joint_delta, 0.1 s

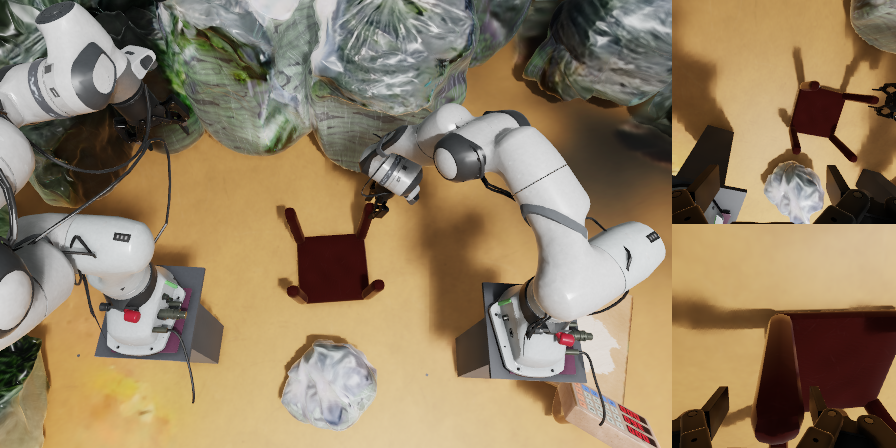R joints 33 78 6 -88 61 160 57, 422 -98 210, -17 35 -92, -98 -15 13, 70. L joints 0 -45 -4 -161 -18 114 -17, 294 399 771, -2 -23 -97, 36 -91 21, 88. Camera -290 -3 1648, 41 1 -91, 5 -100 1

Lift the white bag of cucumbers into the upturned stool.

R495380497354522508506518 L463672490536388494434500
